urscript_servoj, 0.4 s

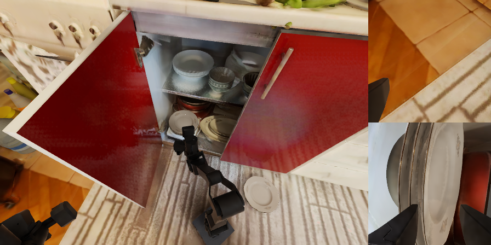R joints -16 95 37 37 9 -87, 422 -381 124, 85 -40 -35, 31 -15 94, 30. L joints 1 70 73 -44 -1 -1, 353 232 284, 76 2 -65, 3 -100 0, 86. Camera 61 -107 856, 48 -34 -81, -58 -82 0
servoj([-0.2804, 1.6507, 0.6492, 0.6460, 0.1497, -1.5165]) # right
rq_move(167) # right
servoj([0.0108, 1.2237, 1.2783, -0.7615, -0.0109, -0.0202]) # left
rq_move(0) # left

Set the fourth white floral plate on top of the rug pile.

servoj([-0.2839, 1.6948, 0.7122, 0.6268, 0.1463, -1.5177]) # right
